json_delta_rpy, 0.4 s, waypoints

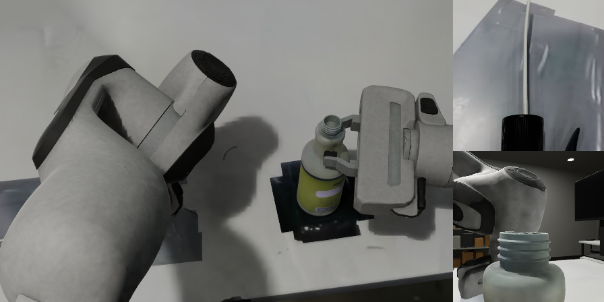R 634 -244 155, 32 95 1, 95 -32 0, 42. L 677 70 54, -3 56 -83, 96 25 13, 44. Camera 162 -42 856, 57 -6 -82, -16 -99 -4

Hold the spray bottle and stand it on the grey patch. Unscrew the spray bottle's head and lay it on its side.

{"right": {"position": {"x": 0.0, "y": 0.1, "z": 0.1}, "rotation": {"roll": 0.1, "pitch": 0.0, "yaw": 0.0}, "grip": 0.41}, "left": {"position": {"x": -4.1, "y": 0.7, "z": 5.4}, "rotation": {"roll": -0.5, "pitch": 0.4, "yaw": 0.2}, "grip": 0.59}}
